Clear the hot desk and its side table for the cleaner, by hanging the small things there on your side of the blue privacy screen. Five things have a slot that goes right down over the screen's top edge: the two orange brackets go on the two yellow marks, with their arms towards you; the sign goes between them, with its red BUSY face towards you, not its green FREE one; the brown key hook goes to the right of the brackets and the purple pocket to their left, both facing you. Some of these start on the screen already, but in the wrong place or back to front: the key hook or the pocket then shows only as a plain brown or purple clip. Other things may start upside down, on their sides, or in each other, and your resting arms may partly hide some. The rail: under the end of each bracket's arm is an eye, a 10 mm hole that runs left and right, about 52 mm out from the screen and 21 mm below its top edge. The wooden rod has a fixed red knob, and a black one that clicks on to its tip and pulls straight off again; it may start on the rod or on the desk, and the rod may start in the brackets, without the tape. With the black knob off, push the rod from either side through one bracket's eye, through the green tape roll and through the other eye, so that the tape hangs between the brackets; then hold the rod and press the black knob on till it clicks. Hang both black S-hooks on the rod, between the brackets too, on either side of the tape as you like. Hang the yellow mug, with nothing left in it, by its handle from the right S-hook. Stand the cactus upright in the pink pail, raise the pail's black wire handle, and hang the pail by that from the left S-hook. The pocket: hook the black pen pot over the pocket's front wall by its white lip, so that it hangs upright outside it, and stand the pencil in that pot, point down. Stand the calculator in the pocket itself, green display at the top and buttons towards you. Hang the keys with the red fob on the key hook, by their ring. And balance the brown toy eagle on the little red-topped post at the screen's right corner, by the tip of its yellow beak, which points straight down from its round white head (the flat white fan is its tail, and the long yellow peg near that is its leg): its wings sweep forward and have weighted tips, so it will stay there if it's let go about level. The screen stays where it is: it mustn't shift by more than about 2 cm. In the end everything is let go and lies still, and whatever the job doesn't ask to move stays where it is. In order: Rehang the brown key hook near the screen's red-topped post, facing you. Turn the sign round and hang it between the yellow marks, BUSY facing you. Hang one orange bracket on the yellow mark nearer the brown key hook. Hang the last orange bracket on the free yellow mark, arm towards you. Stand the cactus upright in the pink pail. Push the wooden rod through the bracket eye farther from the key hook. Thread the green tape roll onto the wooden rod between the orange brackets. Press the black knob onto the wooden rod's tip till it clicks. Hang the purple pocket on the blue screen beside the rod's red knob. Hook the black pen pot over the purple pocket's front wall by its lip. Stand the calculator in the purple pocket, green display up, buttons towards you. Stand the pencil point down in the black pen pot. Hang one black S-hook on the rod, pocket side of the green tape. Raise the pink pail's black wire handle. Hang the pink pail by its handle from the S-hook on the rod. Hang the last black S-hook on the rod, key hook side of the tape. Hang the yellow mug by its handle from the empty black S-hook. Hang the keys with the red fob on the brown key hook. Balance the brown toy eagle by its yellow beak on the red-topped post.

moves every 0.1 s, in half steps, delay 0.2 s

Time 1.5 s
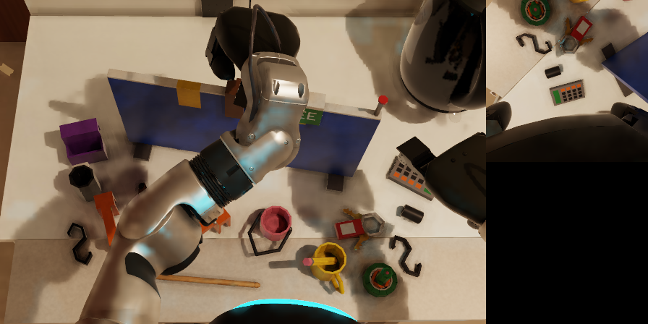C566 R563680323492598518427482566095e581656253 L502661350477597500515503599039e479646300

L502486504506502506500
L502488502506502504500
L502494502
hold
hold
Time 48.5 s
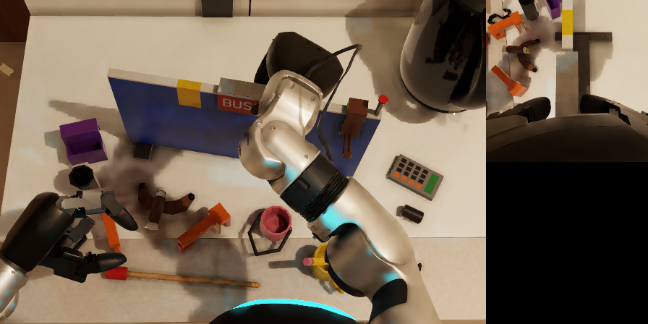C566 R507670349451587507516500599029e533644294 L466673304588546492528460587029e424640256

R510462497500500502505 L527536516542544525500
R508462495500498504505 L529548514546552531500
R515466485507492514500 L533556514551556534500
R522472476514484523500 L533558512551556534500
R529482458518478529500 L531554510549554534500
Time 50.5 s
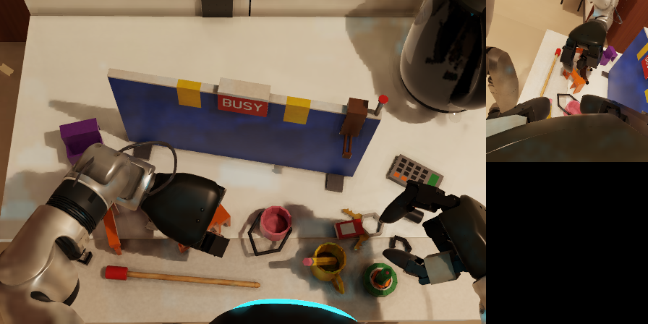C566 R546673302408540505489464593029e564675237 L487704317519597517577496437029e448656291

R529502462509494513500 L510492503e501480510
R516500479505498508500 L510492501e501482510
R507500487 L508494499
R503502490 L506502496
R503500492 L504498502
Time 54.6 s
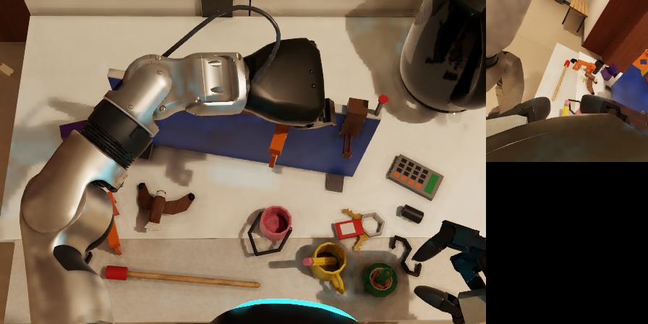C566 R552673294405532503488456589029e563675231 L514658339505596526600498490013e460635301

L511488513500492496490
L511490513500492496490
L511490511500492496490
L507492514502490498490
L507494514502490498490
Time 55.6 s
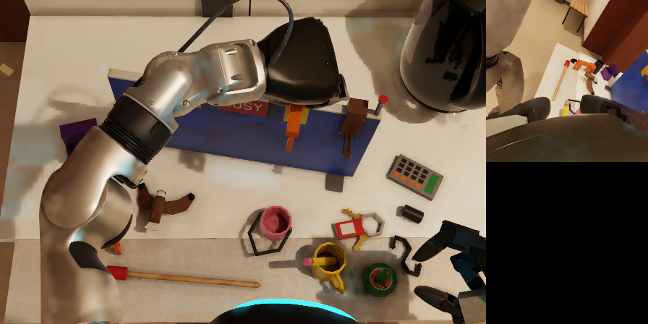C566 R552673294405532503488456589029e563675231 L516658344502596527600497503013e464635301

L504496500
L504496500
L504496500
L502496500
L502496500
L502496500
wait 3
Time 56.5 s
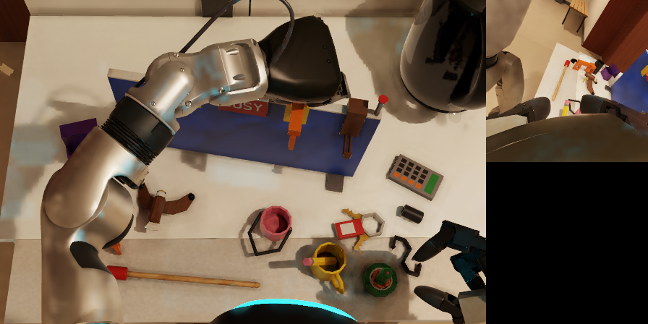C566 R552673294405532503488456589029e563675231 L517658344503596527600496504013e464635302

hold
L502494498498502500490
L504490496
L502492496
L502496498
L502504498
L500512500
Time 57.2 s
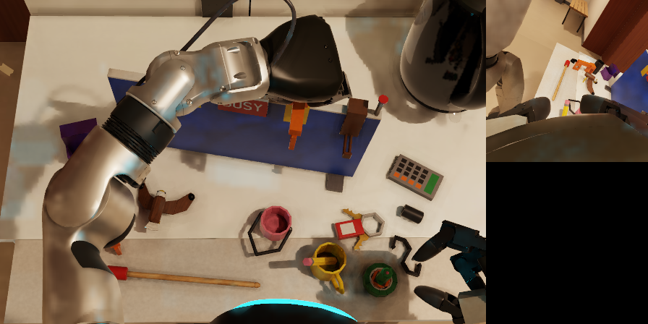C566 R552673294405532503488456589029e563675231 L517657344502596526600497504013e464635302

L500520500
L498522500
L500524500
L500524500
L498524500
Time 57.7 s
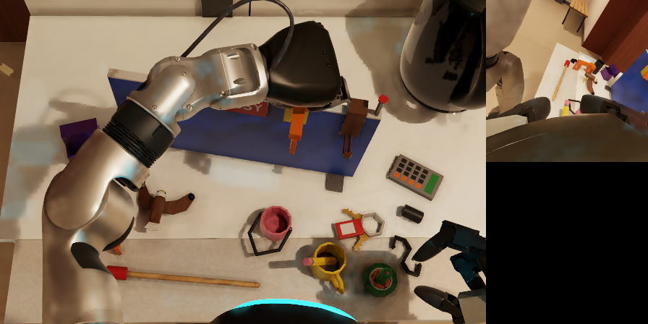C566 R552673294405532503488456589029e563675231 L517660343504597526600495503013e464637301

L498524500
L500518500
L500518500
L500518500
L500518500
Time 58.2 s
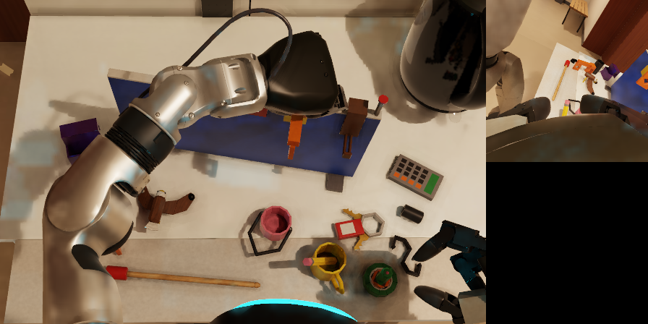C566 R552673294405532503488456589029e563675231 L517664343504596526600495503013e464639301

L500512500
L500508500
L498504500
L498504500
L498504500
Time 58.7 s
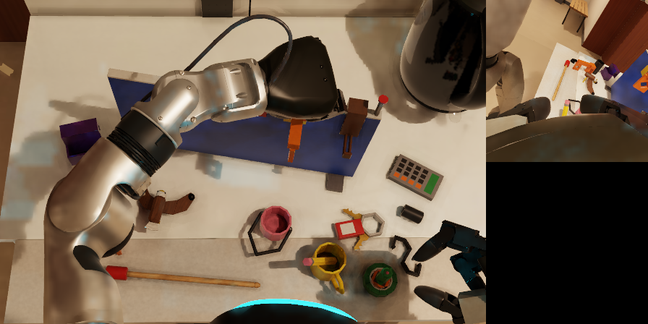C566 R552673294405532503488456589029e563675231 L517666343504596526600495503013e464640301

L498504500
L498504500
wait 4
L500500500500502500519
L500500500500502500519
L500500500500502500515
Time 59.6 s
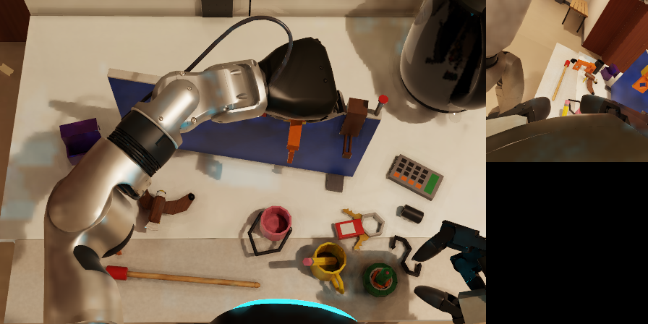C566 R552673294405532503488456589029e563675231 L517667343503597526600496503013e464640301

L502498498502500500510
L502498500502500500508
L502498498500502500506
L496500502500500500506
L500500500500500500505
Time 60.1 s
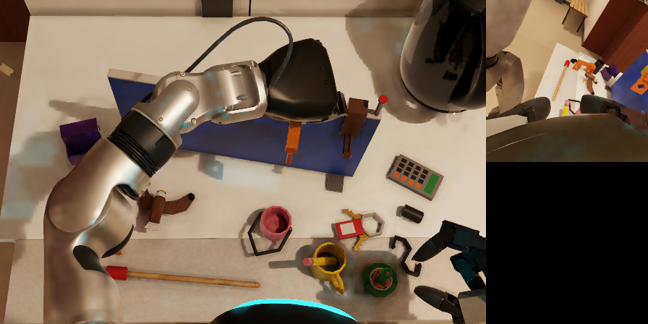C566 R552673294405532503488456589029e563675231 L517667343504596526600496502021e464639301

L510480495500500500505
L515460491500500500505
L513446485510498499505
L509440481520494501505
L484454475530492502506
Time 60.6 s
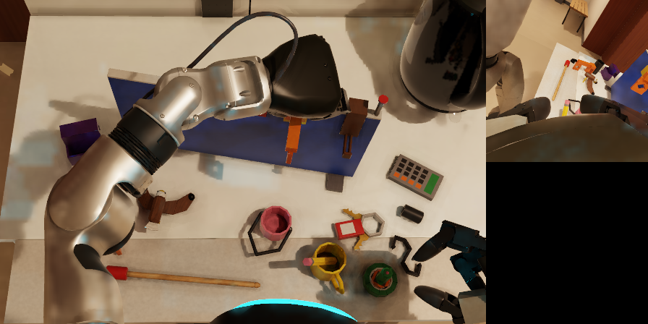C566 R552673294405532503488456589029e563675231 L518662342501596528600498503021e462639301

L462474469536490505506
L427496465543486507506
L417508458547488507505
L404526449547492507506
L396536450546494505506
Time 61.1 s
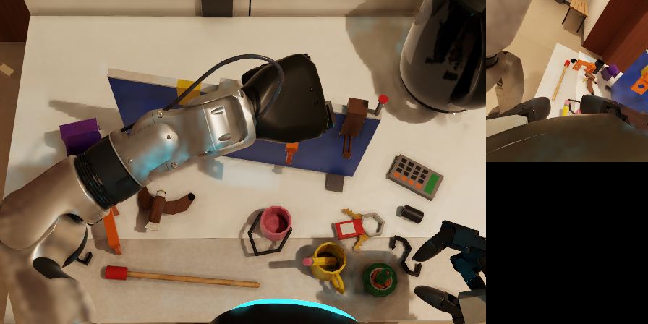C566 R552673294405532503488456589029e563675231 L509659336494588548600501510022e450640296

L394546450546494505506
L394548456548494504505
L403554459548496504505
L403558463548496504505
L405566467549496506505
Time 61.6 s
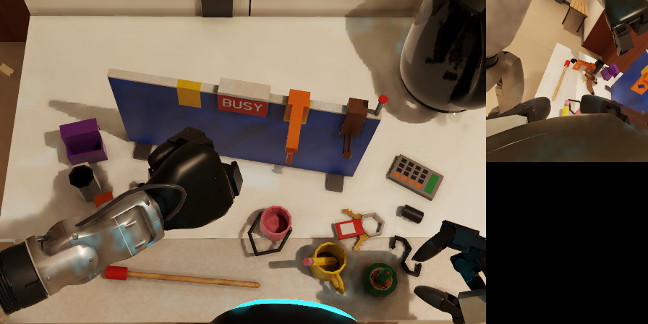C566 R552673294405532503488456589029e563675231 L480675324483568571598504520023e429646272

L403578467549494508505
L416586470547494511505
L426590471545492513505
L448582476539494513505
L460574479533494516505
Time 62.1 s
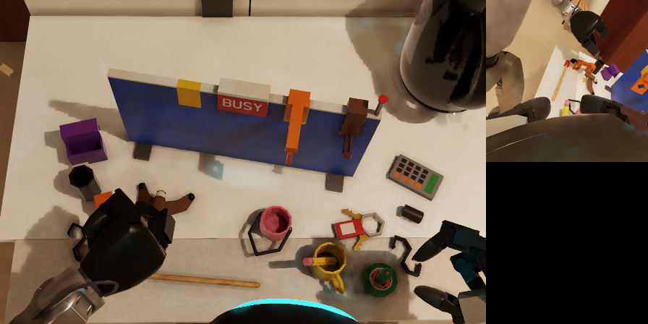C566 R552673294405532503488456589029e563675231 L461692318476540588596498528023e427654258

L479548482519498513505
L485528481505500510505
L493512482498502504505
L499512484496502502505
L497512484494500502505
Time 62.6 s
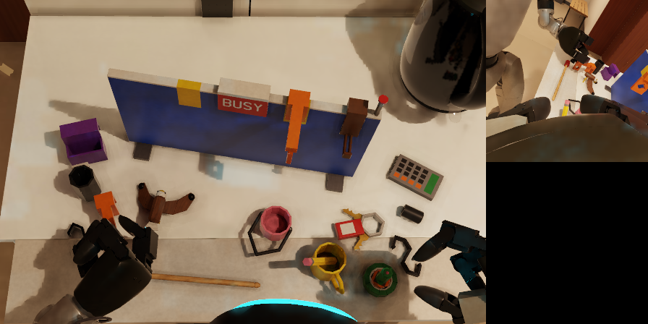C566 R552673294405532503488456589029e563675231 L457700317471524593595498530024e433666255

L499512484494500500505
L501508488496500500505
L502506494498502500505
L502504496
L502502496
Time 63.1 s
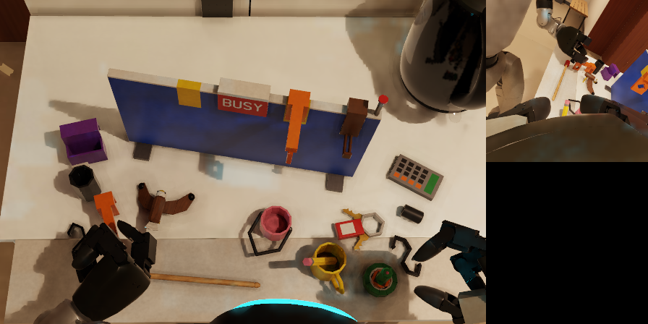C566 R552673294405532503488456589029e563675231 L457701316471525592595499530024e433666254

hold
hold
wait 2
L498516502
L496532502
L494538502
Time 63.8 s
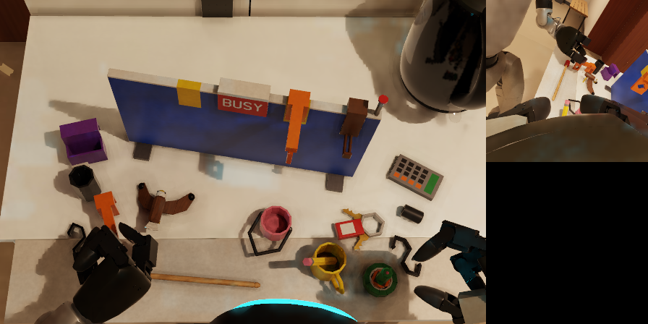C566 R552673294405532503488456589029e563675231 L457702315472525593596499529024e434666254

L494534502
L494518504500498502479e509508517
L494506504500498502479e501500518
L496504500500500502487
L498506496
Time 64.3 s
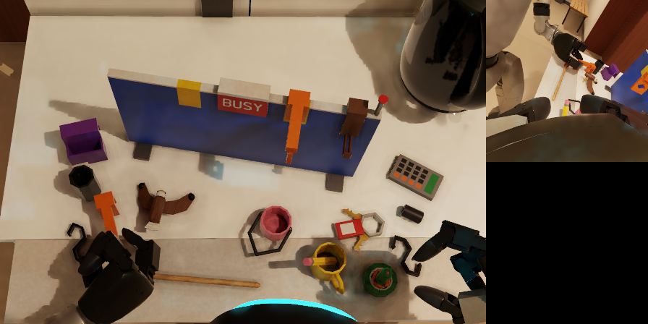C566 R552673294405532503488456589029e563675231 L457707316473524593596500528013e437670255

L496506500
L498506500
L500474494496504500490
L503444490496510500490
L524402494500520498490
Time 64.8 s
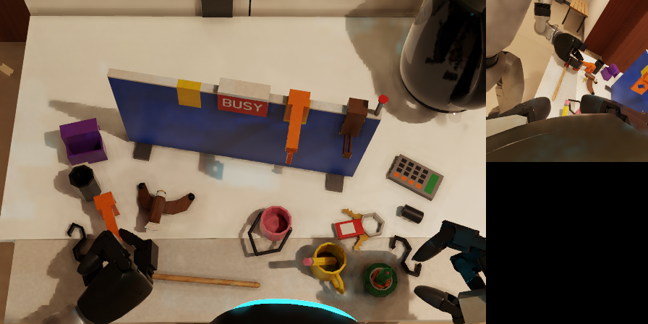C566 R552673294405532503488456589029e563675231 L456707315471525592596500529013e435666256

L550380504504526494490
L558368522504528496490
L571366533504528494490e475406540
L574368547504526494490e489416543
L568374553500522496490
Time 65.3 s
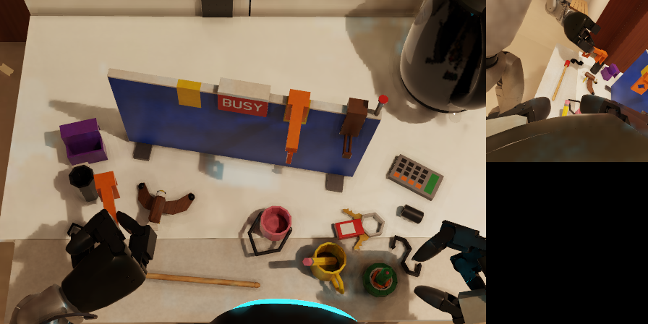C566 R552673294405532503488456589029e563675231 L461686317484526595599502515013e426651259

L568396553496522496490
L563402560498522496490
L548428549500518496490
L533448540502514498490
L520464533502510498490
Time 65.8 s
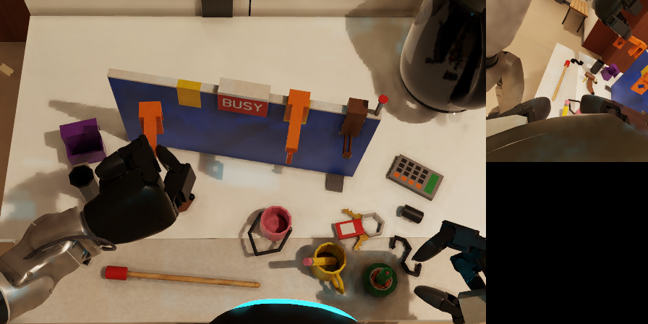C566 R552673294405532503488456589029e563675231 L476661330503526596600501497013e426638268

L518464533506510498490
L516468533506510498490
L516470533508510497490
L512476531508510497490
L510480527508510497490
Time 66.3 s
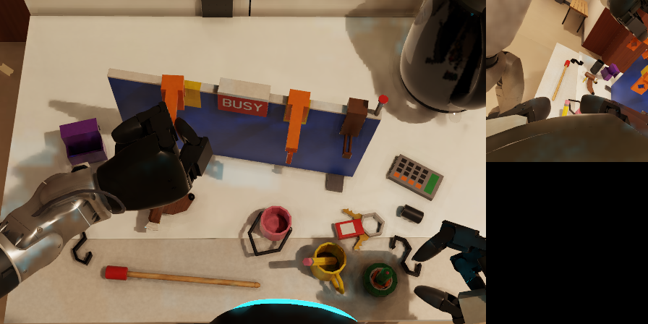C566 R552673294405532503488456589029e563675231 L480659336510529595599501489013e428639273

L506484524508506497490
L502486522508504497490
L501484516508502497490
L499482512508500497490
L499480510508498499490
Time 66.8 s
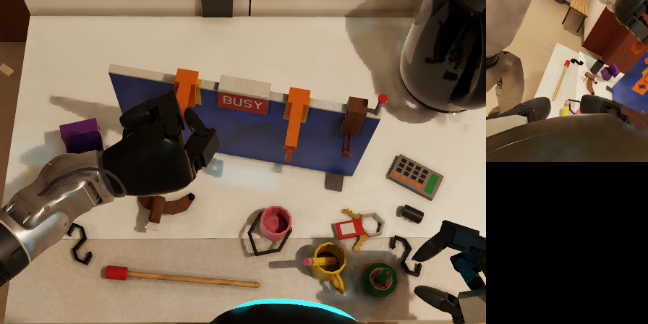C566 R552673294405532503488456589029e563675231 L482660339517528594598500482013e429641276

L499480510508498499490
L499480510508498499490
L499480510508498497490
L501480508506498498490
L500482506
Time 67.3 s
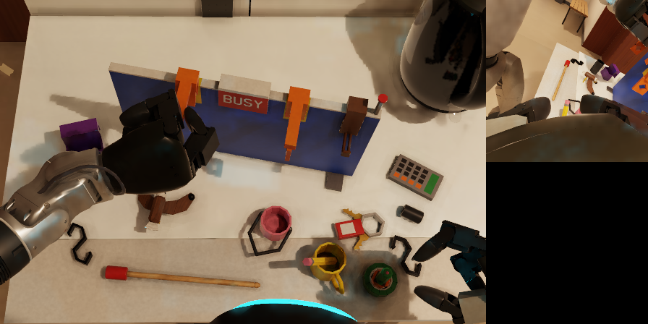C566 R552673294405532503488456589029e563675231 L482659340517528594598500482013e430641277

L500486504
L500490502
L502492500
L502496500
hold
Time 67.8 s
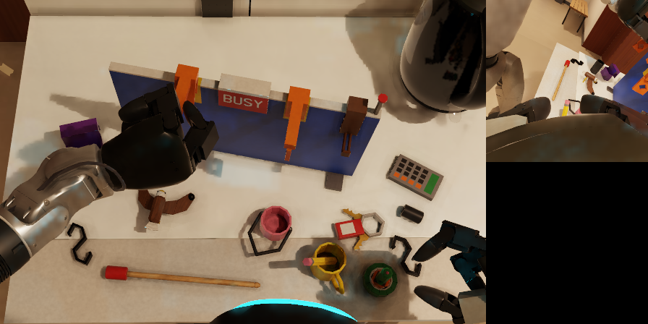C566 R552673294405532503488456589029e563675231 L481658340516526595599500483013e430641277

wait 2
L498494494510502495490
L497486490517502491490
L497484490523502488490
L501486492523504488490
L504494500521506490490
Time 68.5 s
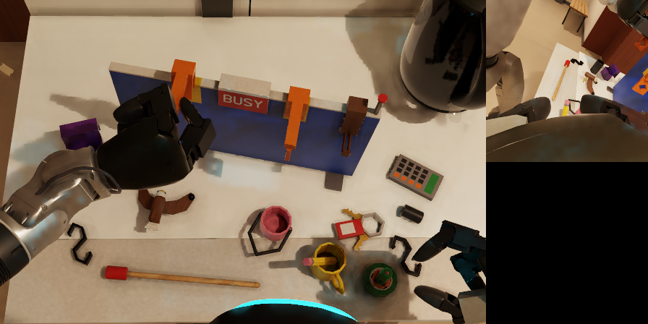C566 R552673294405532503488456589029e563675231 L480655340516517597599497484013e430643277

L501498508519504493490
L501504508512502495490
L501508508
L503512510
L503512510
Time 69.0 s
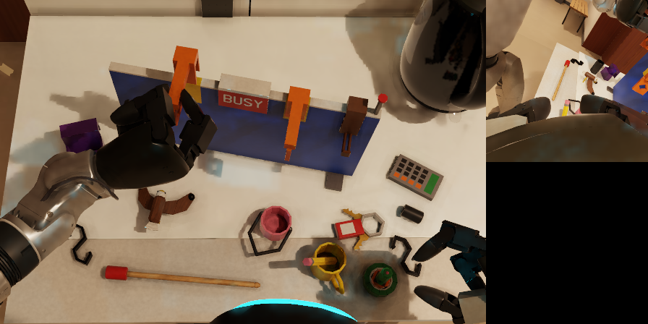C566 R552673294405532503488456589029e563675231 L481653341518503598598493482013e431646277

L504510504
L502510498
L504510496
L506508496
L504508496
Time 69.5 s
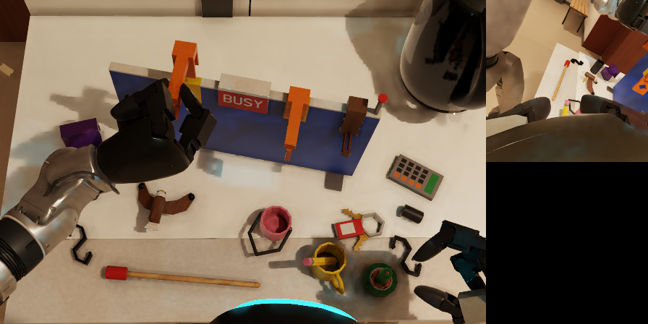C566 R552673294405532503488456589029e563675231 L481654343518502598598493482013e432647278

L504508496
L504506496
L502504498
hold
hold
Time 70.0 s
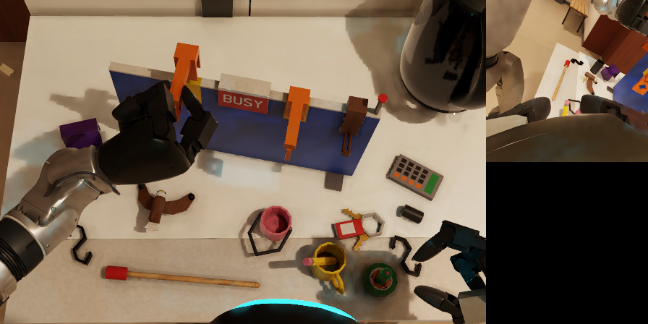C566 R552673294405532503488456589029e563675231 L481654343519503598598493481013e432647278

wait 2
L500506498504502500490
L500510496
L498516498
L498518500
L498522502
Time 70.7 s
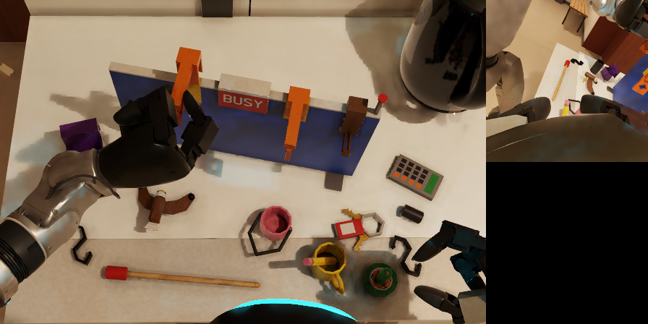C566 R552673294405532503488456589029e563675231 L481656342520502598598493480013e432649278

L498522502
L498524502
L500524500
L498522502
L498520502
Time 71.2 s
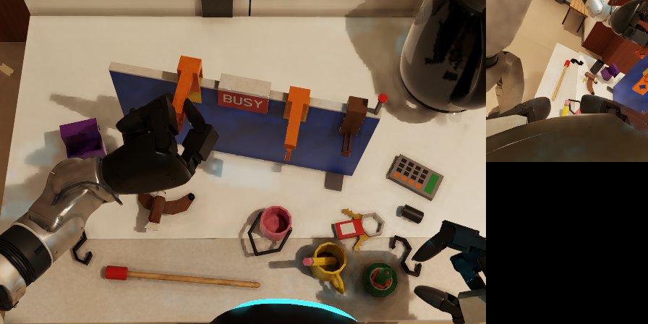C566 R552673294405532503488456589029e563675231 L481661342520502598598493480013e433652278

L498516502
L498516500
L500516500
L500516500
L500512500
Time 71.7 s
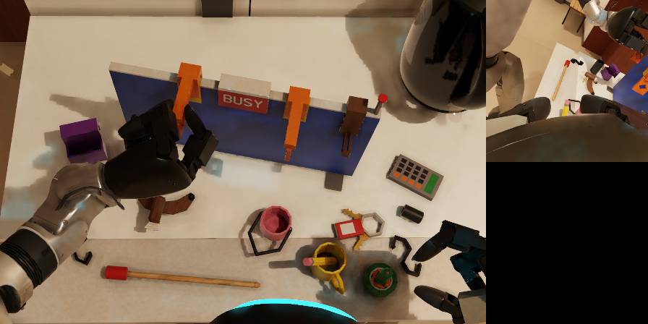C566 R552673294405532503488456589029e563675231 L481665342520502598598493480013e434654279

L498506500e500494506
Le500492506
hold
hold
hold
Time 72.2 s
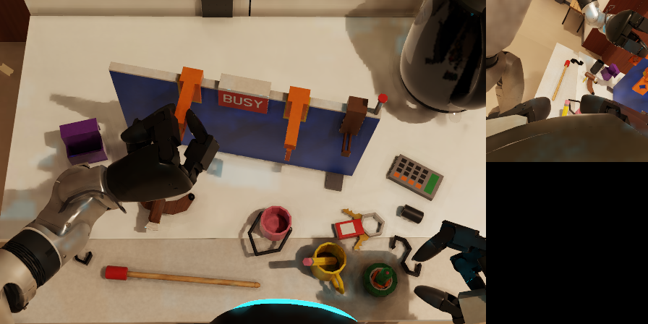C566 R552673294405532503488456589029e563675231 L482666342521501598598494479013e435654279

hold
L498500496
L499500492500496500490
L501500488
L501500484502496502490
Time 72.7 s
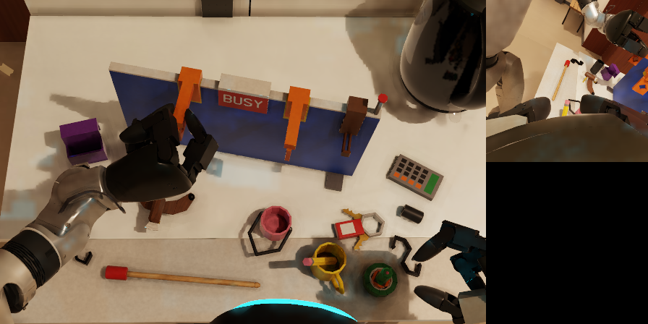C566 R552673294405532503488456589029e563675231 L481666342519502598598493481013e435654279

L501500488
L503500492
L504500496
L504500496
L504500496
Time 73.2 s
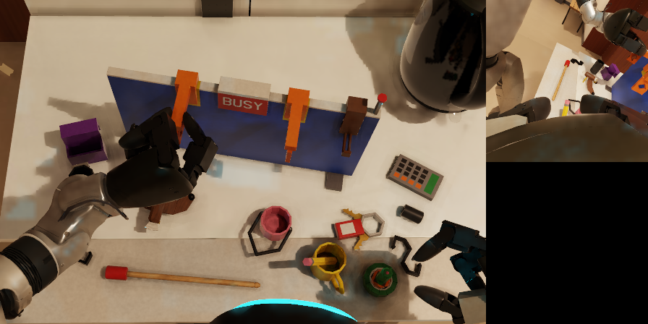C566 R552673294405532503488456589029e563675231 L481666341516502599598493484013e434653278

L504500496
L504500496
L504500496
L504500498
hold
hold
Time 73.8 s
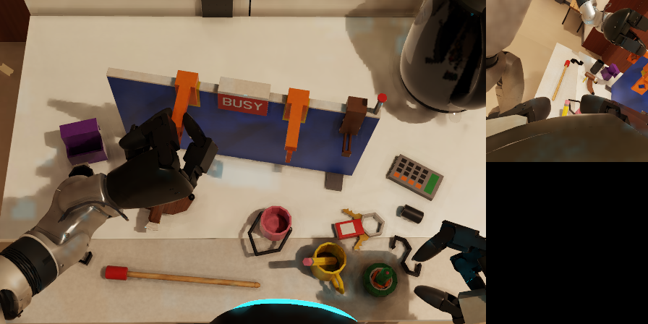C566 R552673294405532503488456589029e563675231 L481666341516501599598494484013e434653278

L502500498500502498519
L502500498500502498519
L502500498500502498515
L496500504498496500510
L496500504498496500508
L496502504498498500507
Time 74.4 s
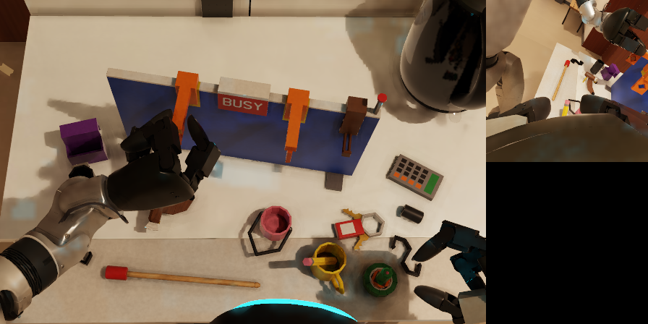C566 R552673294405532503488456589029e563675231 L482666340519500598598494481020e434653278

L496500504500498500506
L496500502500498500505
R507534510487506489500 L497490484500500500505
R513566519474512476500 L493480464500500500505
R522600530463518463504 L495476458491502493505
